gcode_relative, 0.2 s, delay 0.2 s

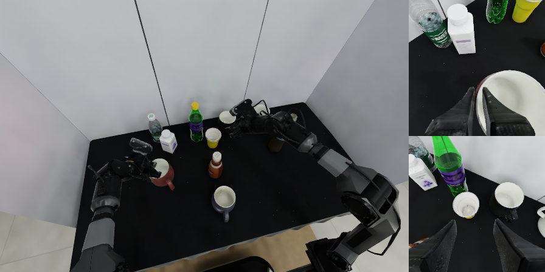R 475 -85 202, 60 33 -73, 49 -87 0, 51. L 417 254 137, 46 -33 -82, -61 -79 -2, 10. Camera 85 127 758, 55 -13 -82, -23 -97 0

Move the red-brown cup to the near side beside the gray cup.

T1 G91 G1 X17.7 Y-10.4 Z-5.9 A-0.2 B0.3 C-0.9 S47.0
T2 G91 G1 X-25.1 Y-12.8 Z-5.9 A-0.1 B0.0 C-4.7 S0.0
